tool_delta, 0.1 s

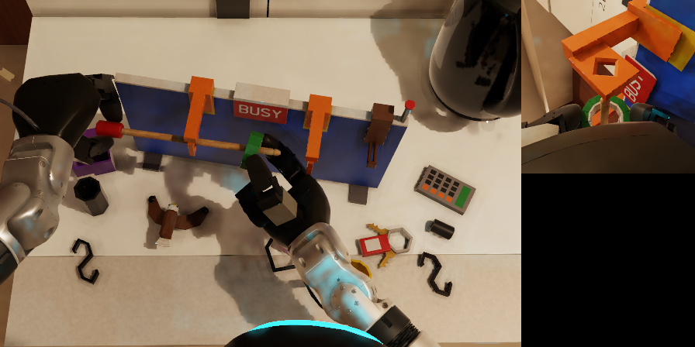R 16 698 334, -49 -63 61, 16 62 77, 44, tips -31 56 128, -29 108 123, -56 44 54. L -163 696 359, 29 94 19, 14 -23 96, 17, tips 6 74 129, 2 96 132, 43 41 59. Camera 871, 2 92 40, 100 -2 0

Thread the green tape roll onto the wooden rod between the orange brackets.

R500500500500500500487i500500500 L488501502500500502483t500500500i500501500m500500500
